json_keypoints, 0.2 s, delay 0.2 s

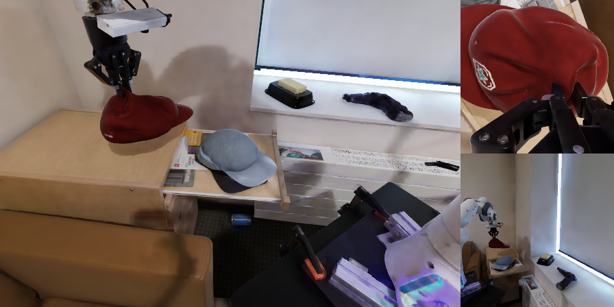R 642 331 241, 0 -2 -100, -44 90 -2, 18. Camera 65 408 489, 63 -45 -63, -54 -84 6
{"arm": {"points": [641.9, 333.7, 360.9, 650.3, 313.6, 241.4, 633.3, 348.2, 240.6]}}

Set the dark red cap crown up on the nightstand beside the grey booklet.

{"arm": {"points": [680.4, 381.4, 264.6, 685.9, 372.5, 144.6, 674.1, 389.1, 144.6]}}
